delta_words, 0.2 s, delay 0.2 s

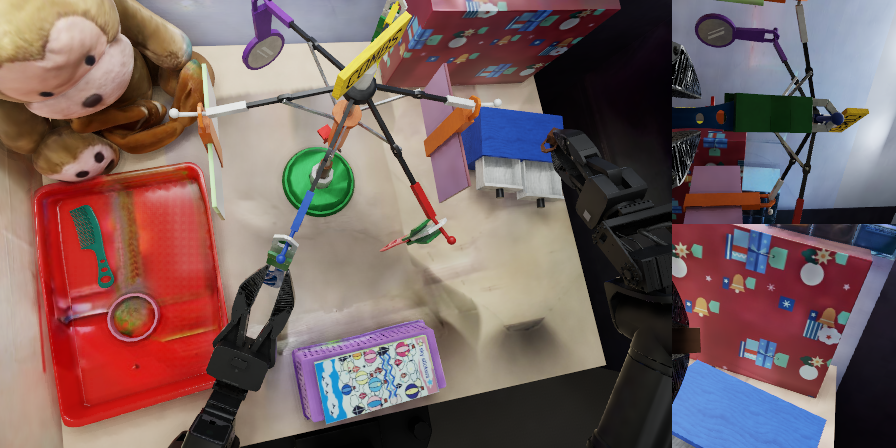R 469 522 256, -9 49 86, 37 82 -43, 17. L 7 542 29, 33 -31 89, 93 -2 -36, 22. Camera 731, 17 97 18, 99 -17 0

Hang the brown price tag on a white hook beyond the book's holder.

R left 55 up 32 away 1 tipaway 5 cw 11 tipleft 34 close 17 L left 3 near 9 cw 1 open 14
